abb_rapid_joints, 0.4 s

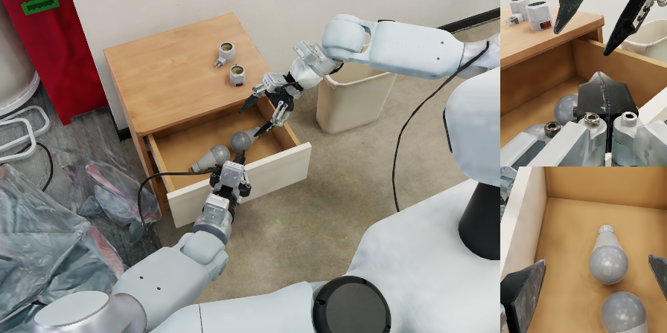R joints 17 57 -55 78 46 -19 -50, 555 78 478, 5 76 -64, 99 5 13, 72. L joints 138 17 -60 -120 -62 -31 -14, 478 131 481, 74 -66 -15, -67 -73 -11, 0. Camera -124 414 1393, 51 -25 -82, -44 -90 1
T_ROB_R: MoveAbsJ [17.1,57.0,-54.9,78.4,46.4,-18.6,-50.2], vmax, fine, tool0;
T_ROB_R: g_MoveTo 72.3;
T_ROB_L: MoveAbsJ [137.6,17.1,-60.2,-119.8,-61.6,-30.7,-14.3], vmax, fine, tool0;
T_ROB_L: g_MoveTo 0.0;

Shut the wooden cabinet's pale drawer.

T_ROB_R: MoveAbsJ [18.2,57.9,-54.5,76.3,46.8,-18.7,-51.8], vmax, fine, tool0;
T_ROB_R: g_MoveTo 73.4;
T_ROB_L: MoveAbsJ [151.2,17.2,-61.3,-124.5,-46.8,-33.9,-34.7], vmax, fine, tool0;
